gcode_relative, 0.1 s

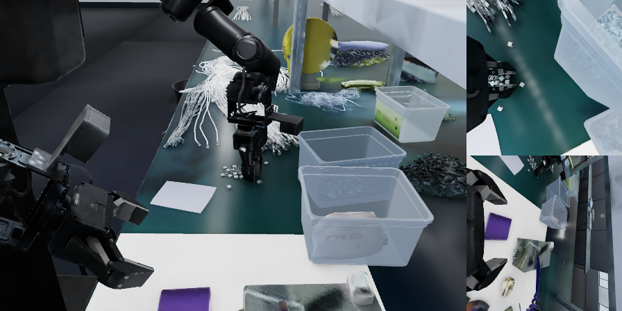R 251 -323 168, 77 23 -59, 27 -96 -2, 107. L 382 140 14, 6 -3 -100, -45 -89 0, 24. Camera 366 -705 507, -3 88 -46, 100 4 0

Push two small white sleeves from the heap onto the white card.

T2 G91 G1 X-0.2 Y-1.6 Z0.3 A-0.2 B0.1 C-0.1 S0.0
